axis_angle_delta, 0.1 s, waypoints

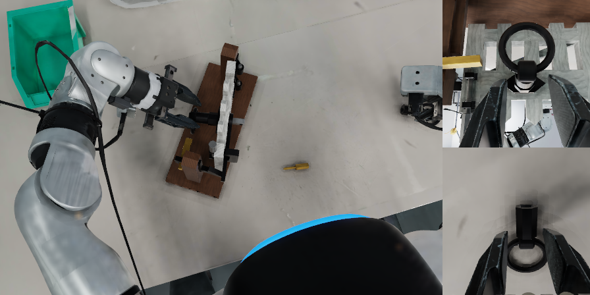R 233 -382 19, 6 14 -99, 88 -47 -1, 29. L 314 21 109, -28 -63 -72, 90 -43 2, 32. Camera 91 48 675, 27 -8 -96, -30 -95 0

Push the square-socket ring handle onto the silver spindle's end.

right position: 0.3 0.3 -0.7; rotation: 0.75 -0.66 0.07 0.7; gripper: 3.0
left position: -0.3 -0.2 -0.6; rotation: -0.56 0.45 0.70 0.7; gripper: 0.0
